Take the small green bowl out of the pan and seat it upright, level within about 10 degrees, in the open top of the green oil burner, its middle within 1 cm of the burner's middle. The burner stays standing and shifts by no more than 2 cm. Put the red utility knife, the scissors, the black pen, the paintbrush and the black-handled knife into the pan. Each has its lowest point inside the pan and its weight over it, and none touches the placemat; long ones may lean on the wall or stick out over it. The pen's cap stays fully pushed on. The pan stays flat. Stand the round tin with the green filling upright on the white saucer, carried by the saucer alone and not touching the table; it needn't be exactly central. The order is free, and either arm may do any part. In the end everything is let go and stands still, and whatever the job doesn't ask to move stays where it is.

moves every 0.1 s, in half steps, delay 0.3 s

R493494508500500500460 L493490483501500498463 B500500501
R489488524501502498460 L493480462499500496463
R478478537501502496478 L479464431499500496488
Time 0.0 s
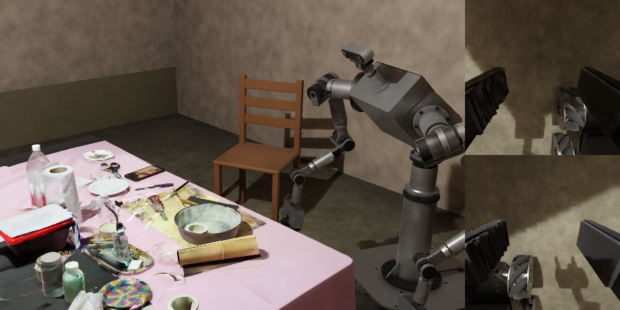C520 R570813822486599496470500596059e637702848 L648812628485599498470497595060e714693641

R470470551501500496489 L471452410500500494500e487502406
R460462563503500497500 L464444393500502492500e478500395
R456458570504500495500 L464442391500502492500
R451456571502500494500 L461440390498500493500
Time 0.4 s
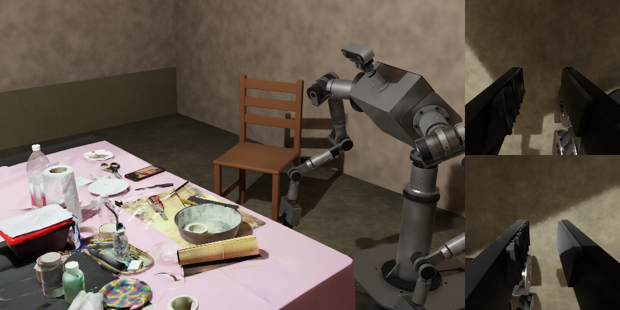C520 R565808828488599496470500595026e634702852 L643805616487599499470497595037e712694632

R451454573 L463438390499502491500
R453452571503502497500 L464434393500502494500
R454452569504502495500 L467430396500500494500
R452450569502500494500 L472420401498500493500
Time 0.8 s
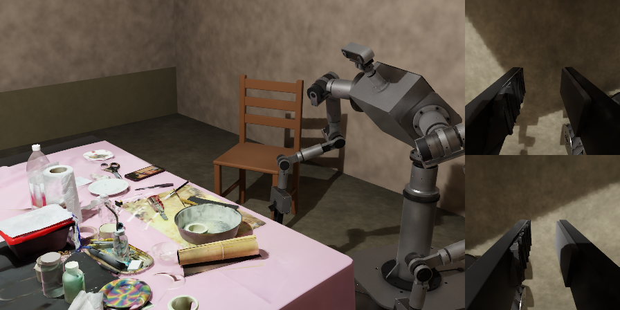C520 R555798844493600497470500595025e625701862 L634791591495600500471498596037e704693610

R454450569 L478410409
R453444565501502496500 L485398418
R458440562 L493392429499500498500
R459434559502500499500 L498388437
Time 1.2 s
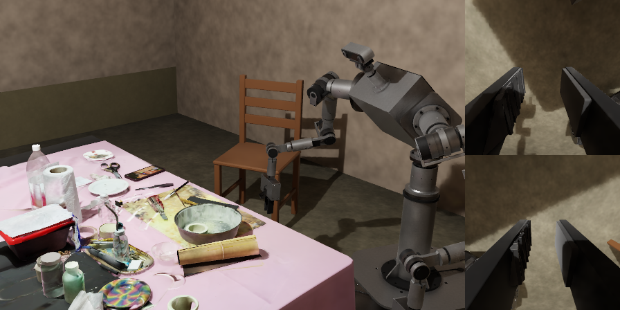C520 R545787857497600499469500595025e616699871 L628772571497600500471499596037e697687594

R462430557503500497500 L502386440
R468426551 L500384444
R469422545 L499384448
R474420542 L494380456
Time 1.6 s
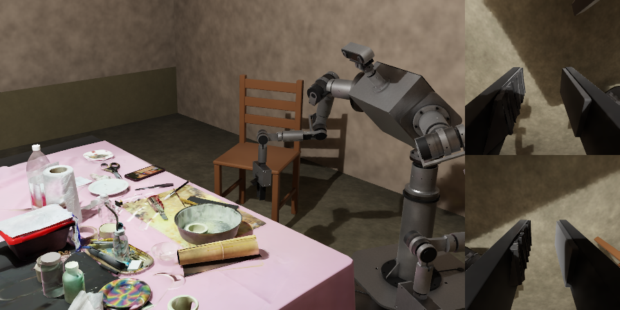C520 R537772869500600500469500595025e608695879 L627748559498600501471499596037e694678582

R476418539 L490378464
R476416537 L480378477
R477414535 L471378491
R477414533 L465380506
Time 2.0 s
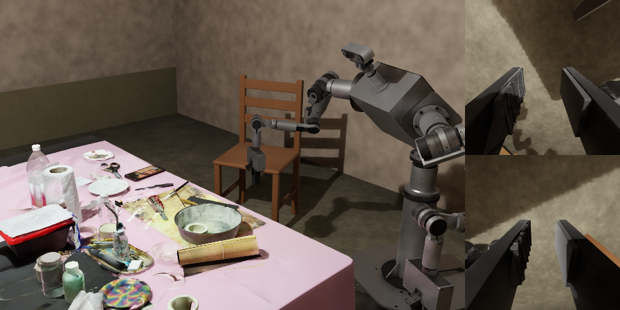C520 R532755877500600500470500595025e601689886 L626722551499600501472499596037e690666572

R477414533 L460382515
R477412528 L461404519
R476410522 L461428519
R477408514 L466474523
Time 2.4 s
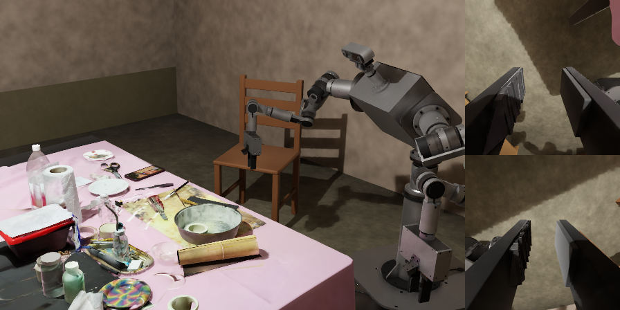C520 R527737883500600500470500595025e593682891 L618697553498600500472499596037e682654564

R479408506 L470512522499504498500
R478408495 L463544539499512498500
R479410487 L454562555497518497500
R479412479 L446540575495526494500
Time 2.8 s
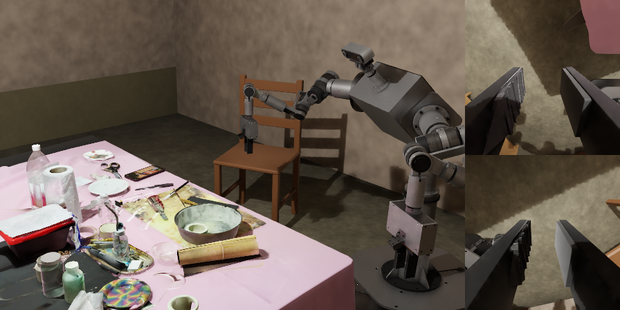C520 R523717885500600500470500595025e584674895 L609694560497600500475499597037e675642560

R481412473 L435514589493530496500
R482422471 L433494590493532496500
R482430469 L439484590493534496500
R486452471 L441482589491534495500
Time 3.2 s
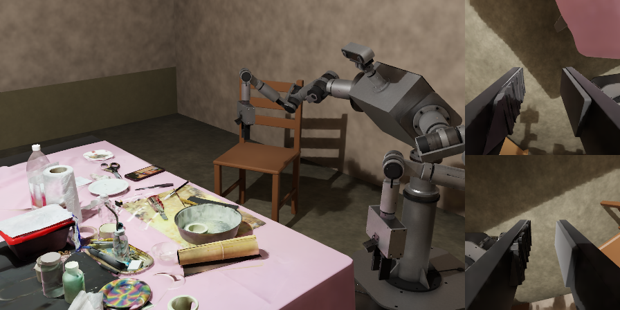C520 R519699880500600500470500595025e573666896 L594700578497600500494500600037e663623561

R487470473 L440482592491532495500e376384575
R492498472500496500500 L437482596492534498500
R494522473 L438482600492534498500
R497536461500492500500 L441486603494532498500
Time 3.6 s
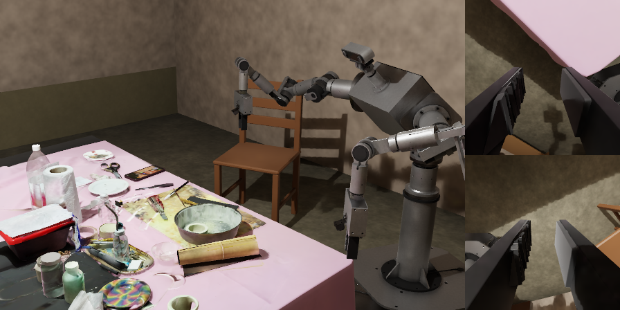C520 R517691874500600500470500595025e567660896 L582696596497600496516504599037e643595570

R501546450500486500500 L438486604494534500500
R504536434501482498500 L442488608494534500500
R505522422501478498500 L445490611494534500500
R504508418501474498500 L447492611496534501500
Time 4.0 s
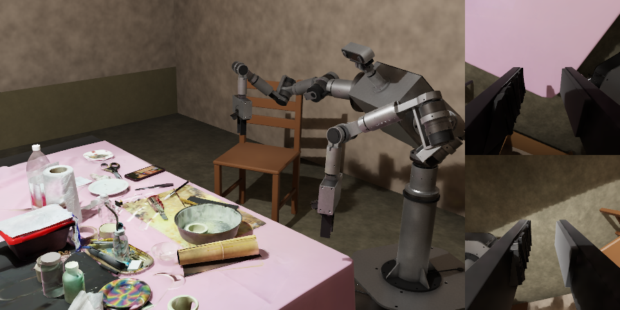C520 R515698865499600500463500593025e565658896 L568692619496600494540508591037e622583587

R505494414500474500500 L450494610496534501500e434508578
R505488416502474501500 L450496614496534501500
R504486420504474499500 L454498618498534501500
R507488423507474498500 L456500618497532503500
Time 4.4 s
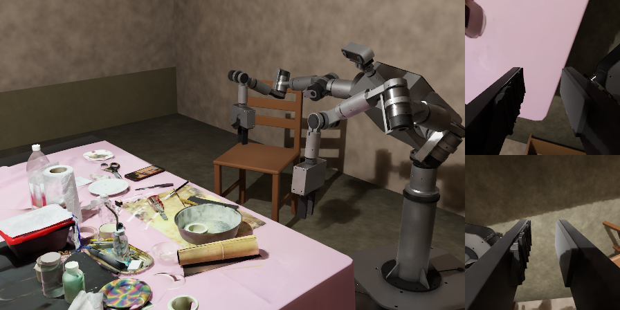C520 R516700843499600498445501583025e558640896 L554689647492599492565511575037e605581608

R507492416504474499500 L457502619495532503500
R505494414501474498500 L460502617496532501500
R505494414502474499500 L465504621498532501500
R506498420502476499500 L465506621499532504500e470540591
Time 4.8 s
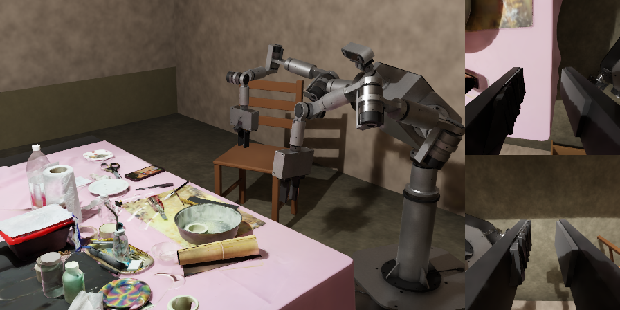C520 R517698825499600499429500571025e548615887 L544688672487599492582515556037e594585626

R506498426501478498500 L469508616498532501500e476542591
R505498443500484500500 L479508590498524499500
R504500459502490501500 L484506566499516502500
R502500480 L496508532500508500500
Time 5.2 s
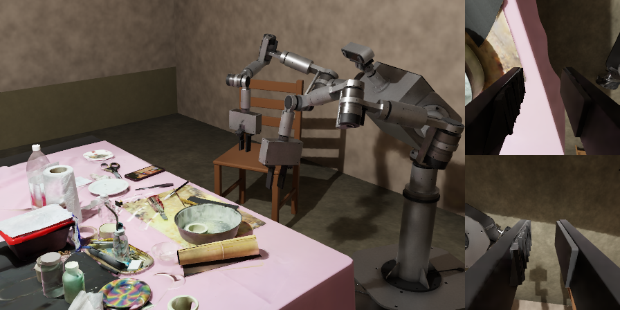C520 R517697808499600500418500557025e540605875 L536688696484598495592517535037e589591643

R502500494 L504506507
L502504501
hold
L502504499
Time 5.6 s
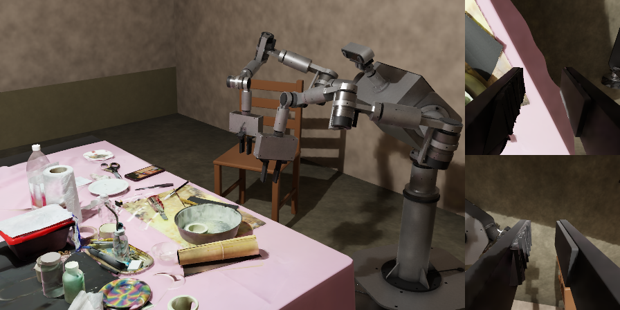C520 R518697804499600500416499554025e537603869 L535688703483598496594518530037e587594651

L502504499
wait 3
B505501501
B509503502
B514504502
B517506502
B518506503
B518506503
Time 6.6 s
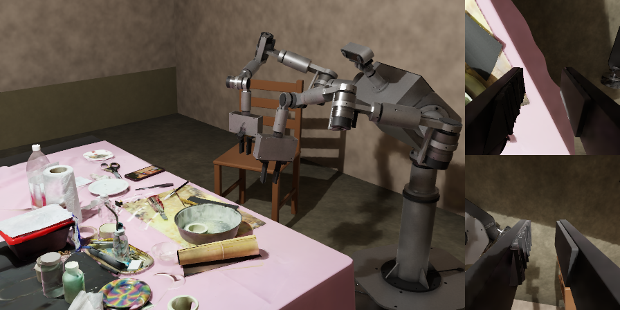C520 R517697804499600500416499555025e536603868 L534688702483598496594517530037e586595650

B517506503
B517506502
B517506502
B517506502
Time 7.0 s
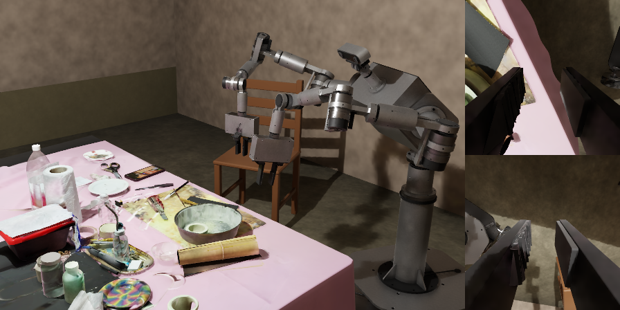C520 R512697800499600500416499554025e532603865 L530688698483598496594517530037e583595647

B518506503
B518506503
B518506503
B518506503
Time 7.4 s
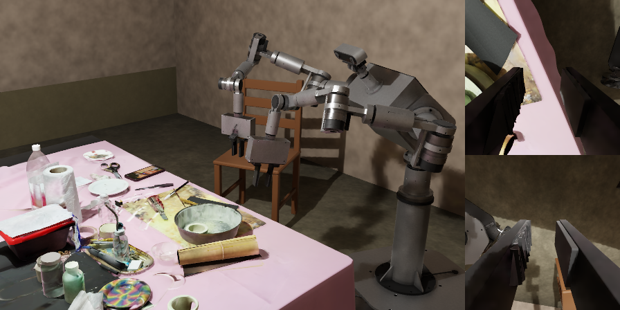C520 R508697796499600500416499554025e527603861 L526688694483598496594517531037e579595643

B517506503
B517506502
B517506502
B518506502
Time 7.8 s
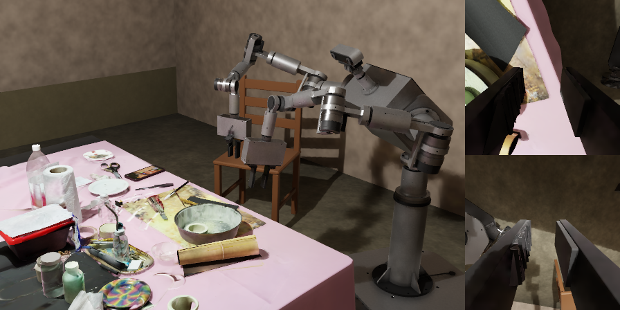C520 R503697792499600500415499553025e522603857 L522688691483598496593517531037e576595640

B518507502
B518507503
B518507503
B518506503
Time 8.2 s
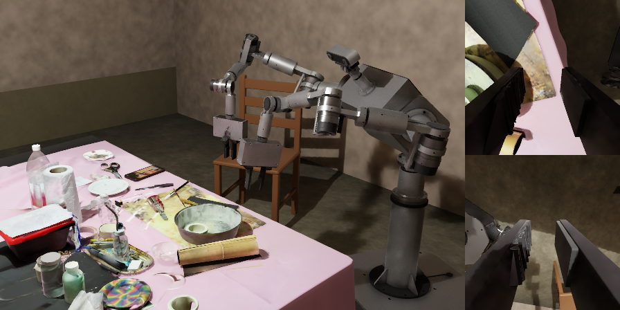C520 R499697788499600500415499553025e518603854 L518688687483598496593517532037e572595636

B517506503
B517506503
B517506502
B518506502
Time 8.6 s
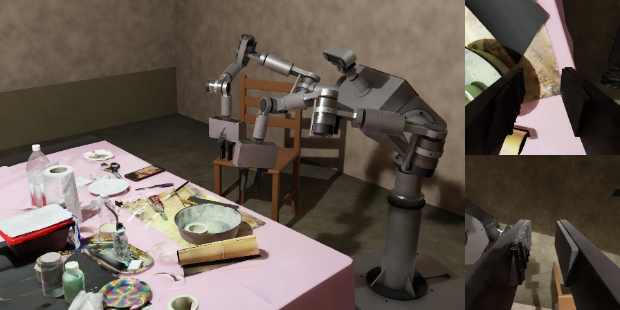C520 R495697784499600500415499552025e513603850 L515688683483598495593517532037e569595633

B518506503
B518506503
B518506502
B517506503
